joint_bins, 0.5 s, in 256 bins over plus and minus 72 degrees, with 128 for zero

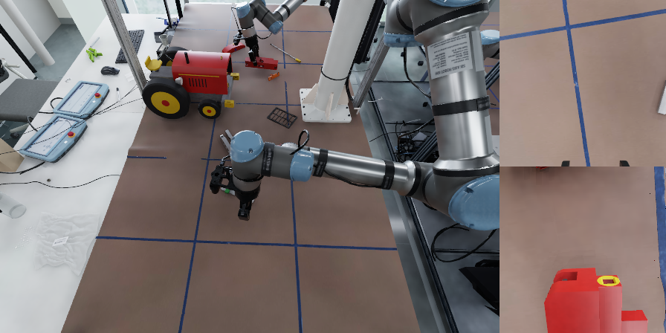R joints 41 -75 102 -86 131 65, 385 -315 65, -25 6 -97, -17 -98 -2, 73. L joints -83 -76 -112 -89 -132 -2, 398 767 247, 0 7 -100, -16 -98 -7, 48. Camera 375 1114 1009, 2 -56 -83, -100 -3 0

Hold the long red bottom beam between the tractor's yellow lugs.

125 128 139 139 125 137 94 151 132 106 114 135 97 38
